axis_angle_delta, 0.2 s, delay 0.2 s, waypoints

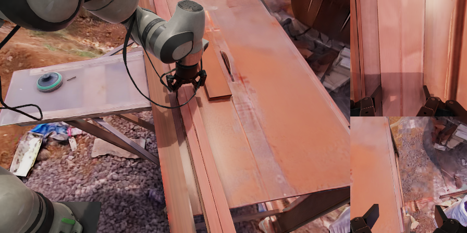R 348 -541 385, 46 0 -89, -3 -100 -2, 88. L 477 96 18, 0 0 -100, 19 -98 0, 66. Camera -132 129 726, 58 1 -82, 1 -100 0

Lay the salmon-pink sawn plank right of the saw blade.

left position: 0.0 0.0 3.5; rotation: 0.47 -0.09 0.88 0.1; gripper: 2.6
